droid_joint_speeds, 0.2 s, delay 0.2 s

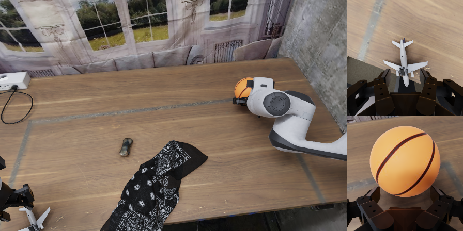R joints 111 -71 -121 -103 -127 148 32, 714 -411 44, 65 -16 -74, -23 -97 0, 85. L joints 30 -7 -9 -160 -3 153 -44, 355 390 114, 1 0 -100, 39 -92 1, 50. Camera 106 -13 791, 61 -8 -79, -13 -99 0

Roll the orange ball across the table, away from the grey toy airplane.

[0.15, -0.13, 0.01, 0.31, 0.19, 0.02, -0.25, 0.00, 0.01, 0.03, 0.01, -0.01, -0.02, 0.06, -0.07, 0.41]
